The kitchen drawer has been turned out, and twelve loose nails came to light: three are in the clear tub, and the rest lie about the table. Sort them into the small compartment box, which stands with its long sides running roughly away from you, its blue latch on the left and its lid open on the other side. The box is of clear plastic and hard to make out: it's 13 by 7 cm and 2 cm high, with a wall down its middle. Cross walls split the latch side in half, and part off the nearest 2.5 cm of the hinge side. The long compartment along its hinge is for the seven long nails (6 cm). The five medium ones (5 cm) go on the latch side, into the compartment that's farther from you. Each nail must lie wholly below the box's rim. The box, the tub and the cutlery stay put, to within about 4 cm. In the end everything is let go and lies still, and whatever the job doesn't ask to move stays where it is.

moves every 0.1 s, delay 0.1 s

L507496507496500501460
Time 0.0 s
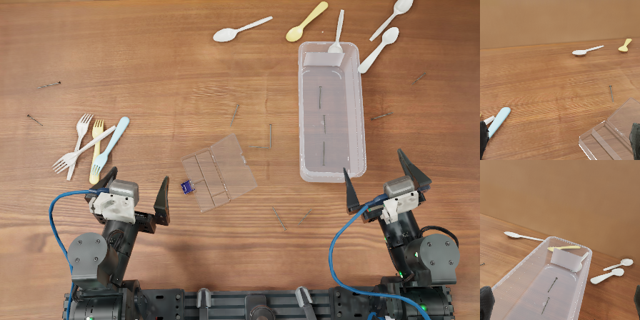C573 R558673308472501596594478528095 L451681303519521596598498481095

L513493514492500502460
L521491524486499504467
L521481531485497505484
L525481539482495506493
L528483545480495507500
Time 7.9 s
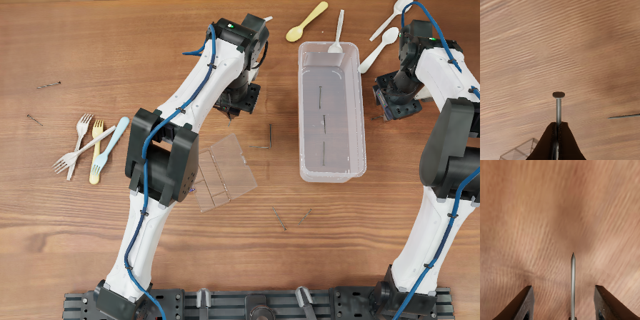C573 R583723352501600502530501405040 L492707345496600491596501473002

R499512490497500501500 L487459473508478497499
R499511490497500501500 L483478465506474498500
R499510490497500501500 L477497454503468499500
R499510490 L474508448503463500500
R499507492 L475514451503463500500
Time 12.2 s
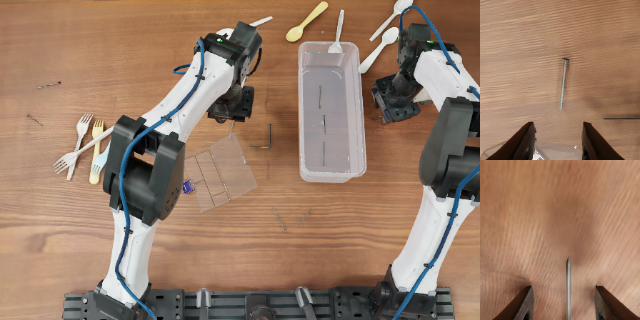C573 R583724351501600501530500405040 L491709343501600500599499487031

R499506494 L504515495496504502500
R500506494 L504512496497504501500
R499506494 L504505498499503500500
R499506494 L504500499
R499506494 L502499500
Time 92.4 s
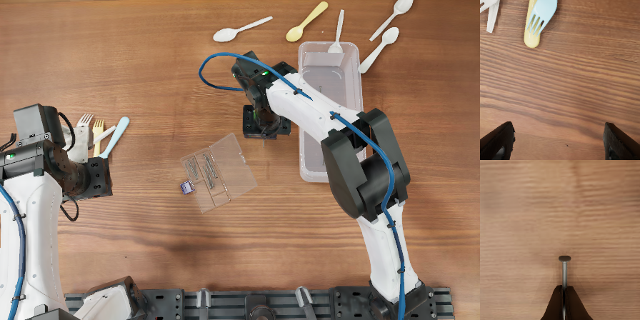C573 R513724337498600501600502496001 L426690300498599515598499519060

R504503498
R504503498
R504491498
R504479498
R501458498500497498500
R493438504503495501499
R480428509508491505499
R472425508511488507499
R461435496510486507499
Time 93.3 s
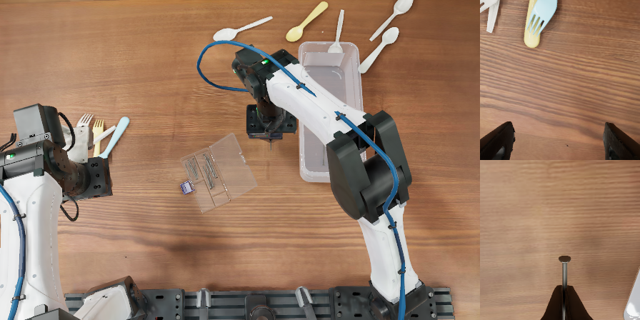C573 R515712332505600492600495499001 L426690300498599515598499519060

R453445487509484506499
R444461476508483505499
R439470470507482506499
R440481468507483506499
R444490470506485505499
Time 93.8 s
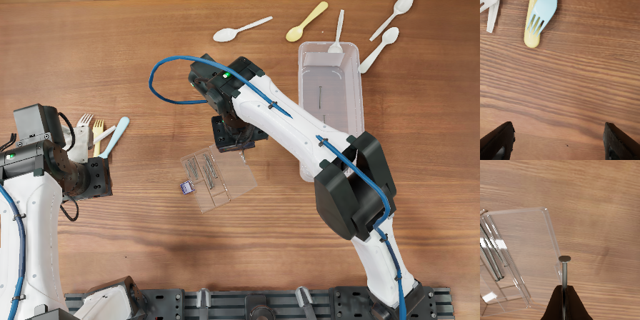C573 R496704320504600496598497522001 L426690300498599515598499519060

R456504477504488504499
R463517486504489504499
R476523494503492503499
R488525495501494501499
R494520497501495501499
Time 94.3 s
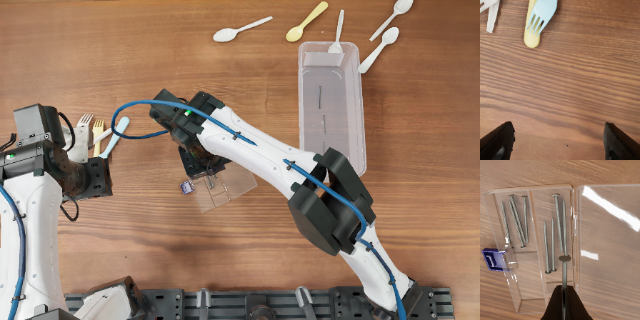C573 R484712314501600499594499533001 L426690300498599515598499519060

R495514498501495501500
R494505499501495501499
R494499499501496501499
R493497500502496502499
R493496500502496502499
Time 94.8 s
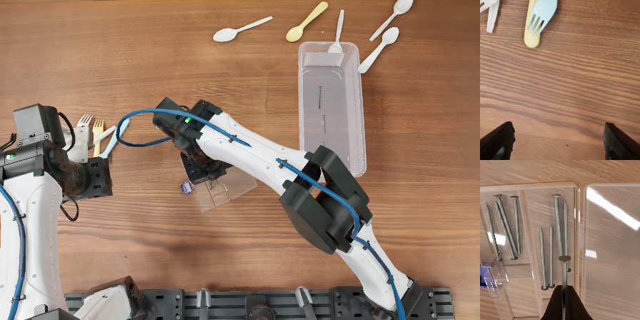C573 R484716313502600498594499534001 L426690300498599515598499519060

R493496500502496502499
R493495500502497502499
R493495500502497502499
R495495500
R496495501
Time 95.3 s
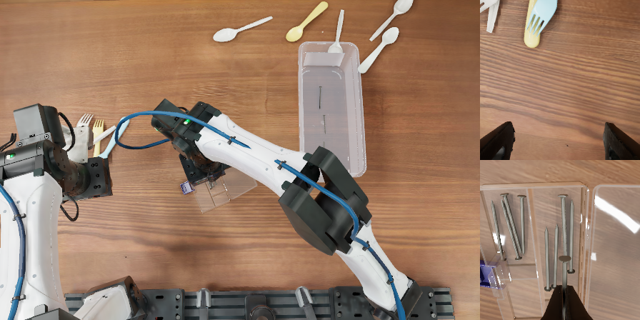C573 R483717313501600499593499537001 L426690300498599515598499519060

R497495502
R498496502
R498495502
R498496502
R498496501
R498496501
R498496501
R498496501
R498496501
R498496501
R499496501
R499496501
R499497501
R499497501
R499497501
R499498501
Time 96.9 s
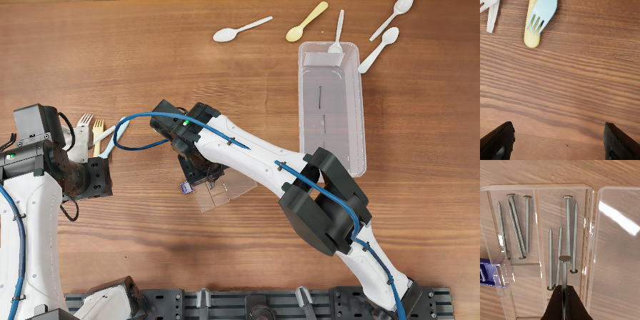C573 R483716313500600500593500538001 L426690300498599515598499519060

hold
hold
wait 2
R500505500
R500510500
R501513499
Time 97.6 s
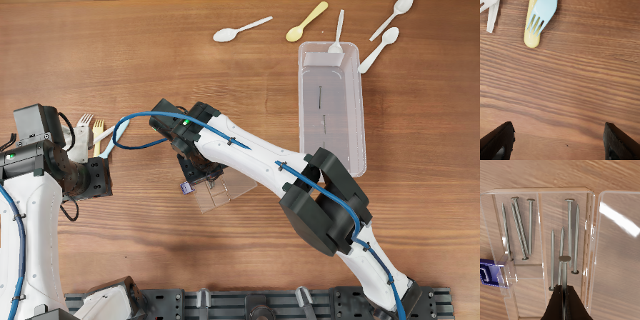C573 R482716314499600501593501538001 L426690300498599515598499519060

R504517496
R507519494497500497500
R509521492497500496500
R510520491496500495500
R511519491496500495500
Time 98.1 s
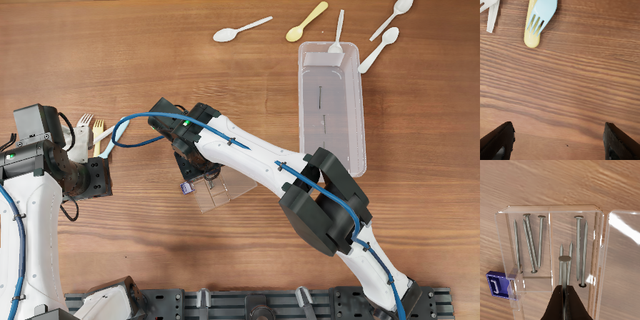C573 R480716315496600503593502538001 L426690300498599515598499519060

R510518491496500495500
R510518491496500495500
R510518491496500495514
R510518491496500495509
R508505493497500496500
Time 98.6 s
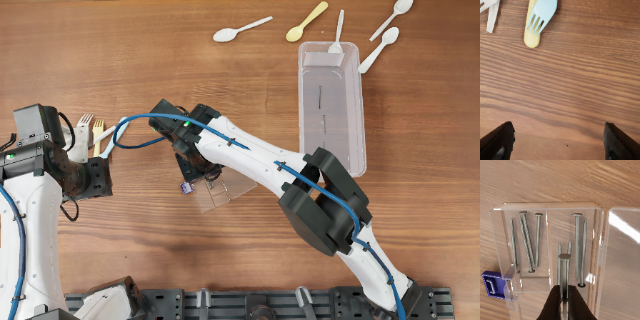C573 R481718314498600502593501538012 L426690300498599515598499519060

R506491495497500497500
R505469497498501498500
R500448502
R505436510503504504500
R515433514504506505500
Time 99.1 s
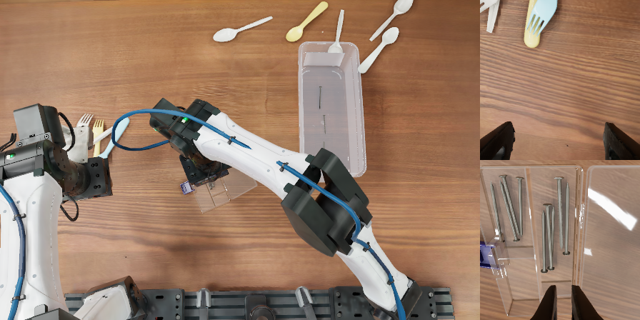C573 R485709311504600497593497538010 L426690300498599515598499519060

R537438518504510505523
R552445524504513505523
R570457525503514503511
R580470520501514501500
R583482517499512500500
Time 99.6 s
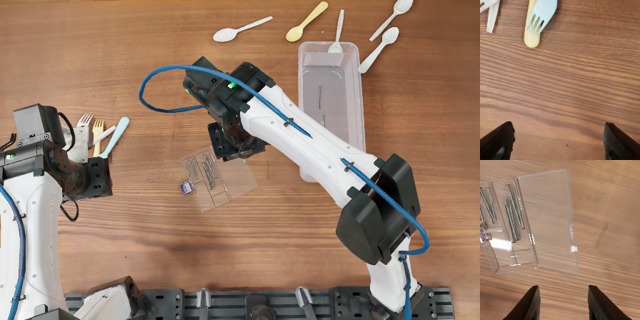C573 R506689318499600501598500521032 L426690300498599515598499519060

R583488517499511500500
R579499516499509500500
R575508514500508500500
R560524511500507500500
R549534508500506500500
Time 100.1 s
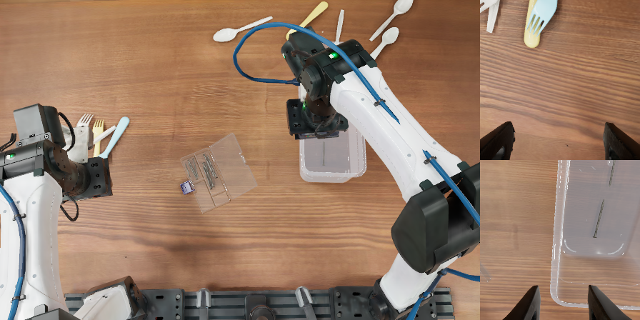C573 R538691326500600501600500502032 L426690300498599515598499519060

R534545504499505500500
R523552500499505500500
R513546498498503500500
R508542495496503499500
R506528496496502499500
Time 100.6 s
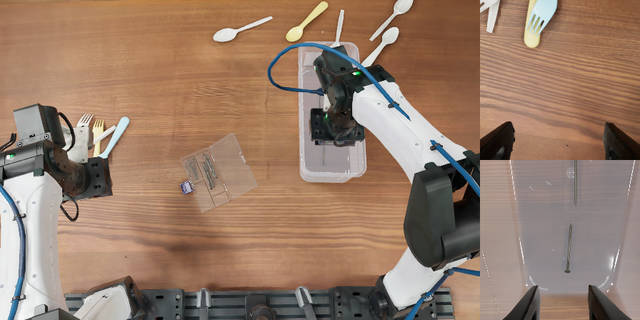C573 R546709328499600503600501496032 L426690300498599515598499519060

R506516495496502499500
R506508498
R505506499
R505506499
R505506499
R505506499
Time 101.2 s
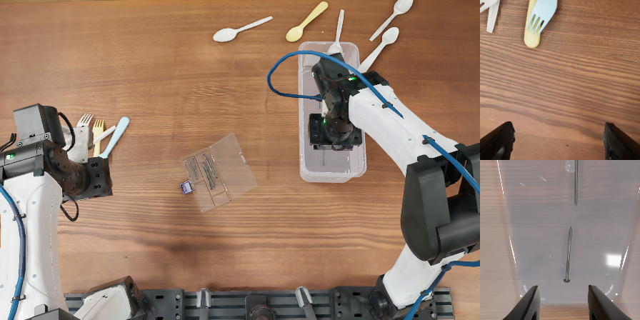C573 R546712327500600501600500496032 L426690300498599515598499519060

R503505499
R501502499
hold
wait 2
R501506498
R502512496500499501500
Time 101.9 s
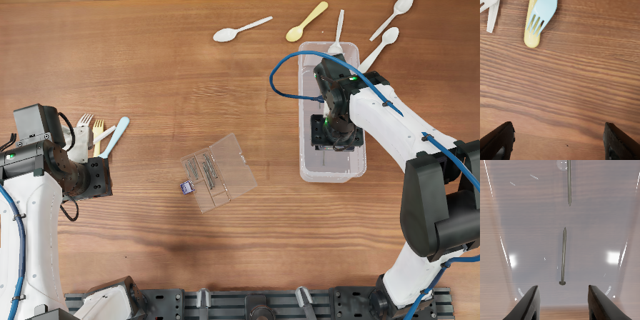C573 R547713327500600500600500495032 L426690300498599515598499519060

R502515495
R501515496
R499514498
R499513499
R499511499
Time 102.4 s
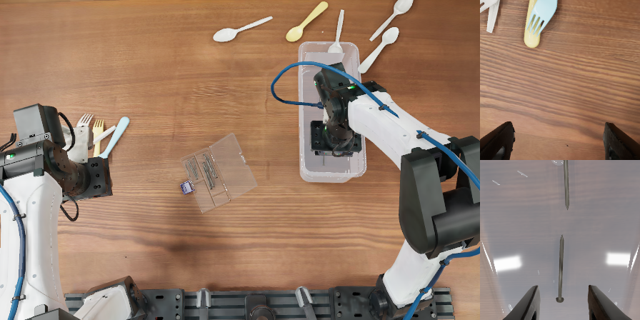C573 R548720326500600500600500494032 L426690300498599515598499519060

R499510499
R499508499
R499507499
R499506499
R499506499
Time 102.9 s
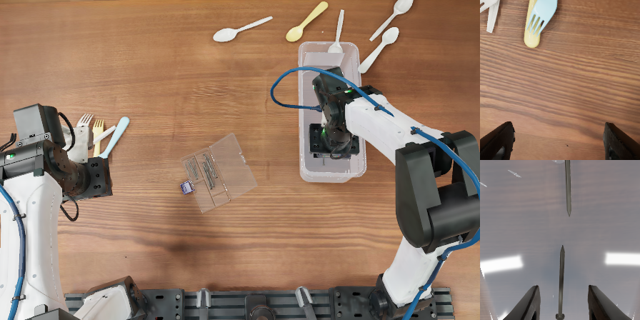C573 R548723326500600500600500494032 L426690300498599515598499519060

R499505499
R499505499
R499503499
R499503499
R499503499
R499503499
R499503499
R499503499
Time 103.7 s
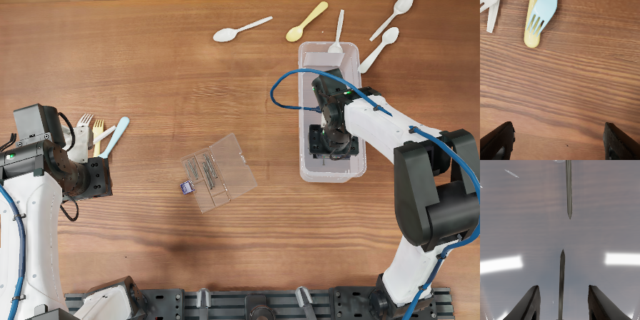C573 R548724326500600500600500495032 L426690300498599515598499519060

R499503499
R499503498
R499503499500499500468
R499504499500499500468
R502504496499499498490
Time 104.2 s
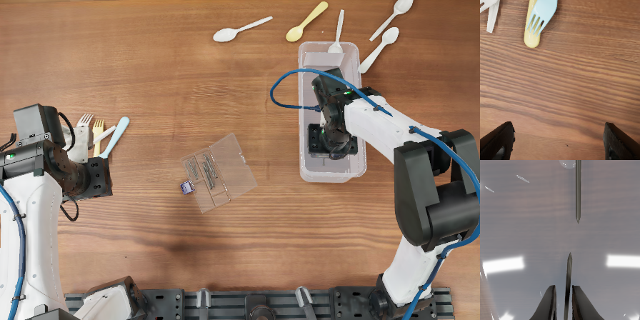C573 R547724326498600501600502495002 L426690300498599515598499519060

R503504496
R503504496
R504504496
R504491496
R504478496
R503453498
R500428506
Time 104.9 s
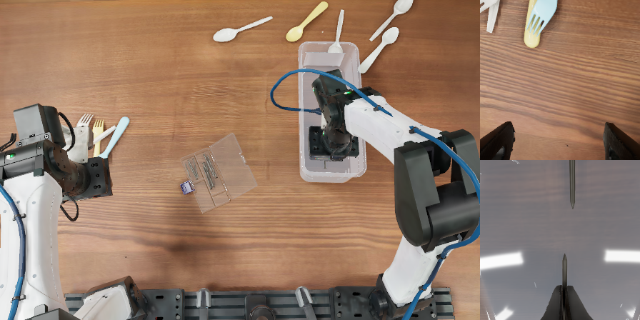C573 R549722321502600492600498495001 L426690300498599515598499519060

R492411519510498502499
R488406523513496503499
R478421515510494503499
R466435507508492502499
R448453499507489502499
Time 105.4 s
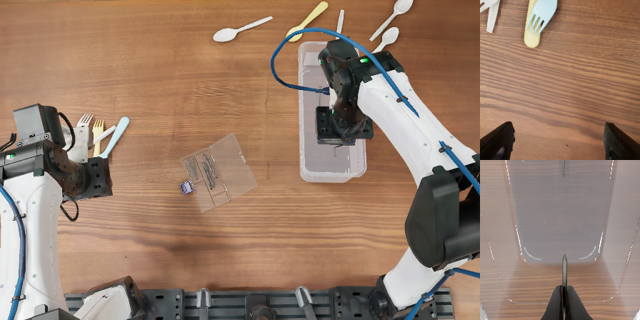C573 R545695323502600494600498500001 L426690300498599515598499519060

R437465495507490503499
R428483490505490502499
R423496487503491502499
R421508485502491501499
R421512486502492501499
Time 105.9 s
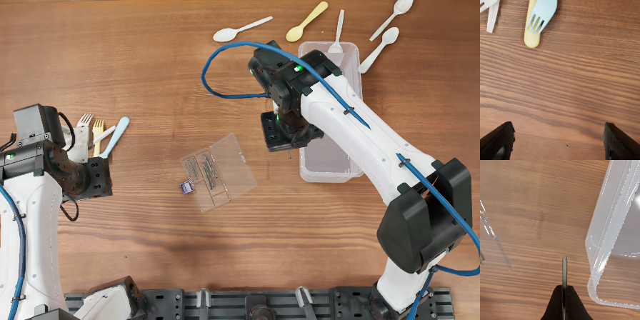C573 R516692318502600497598499520001 L426690300498599515598499519060

R423516488503492502499
R423520490504492503500
R435525491504492503500
R444529493504493504499
R464525496503495503499
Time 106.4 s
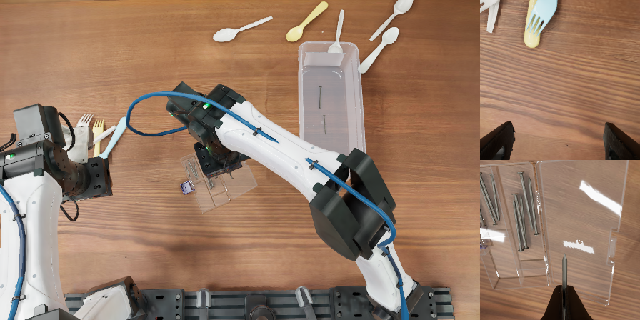C573 R489708312503600498593498535001 L426690300498599515598499519060

R477519500503497503499
R486510502503499503499
R492507500
R496504496
R497501496
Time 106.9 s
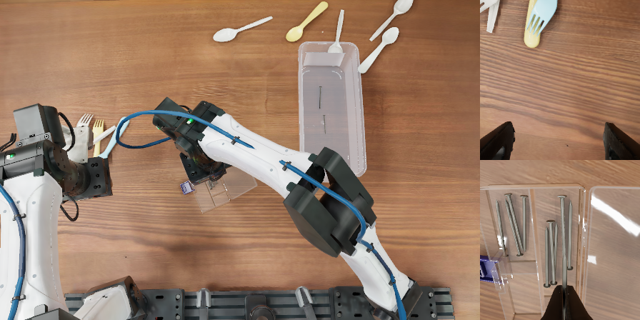C573 R484716313500600500593500537001 L426690300498599515598499519060

R496498497
R496497497
R496497497
R496497497
R496497497
R497497499
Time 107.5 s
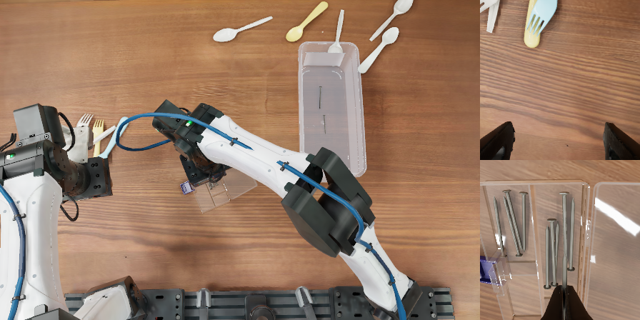C573 R484716312500600500592500538001 L426690300498599515598499519060

R499497500
R499497501
R499497501
R499497501
R499497501
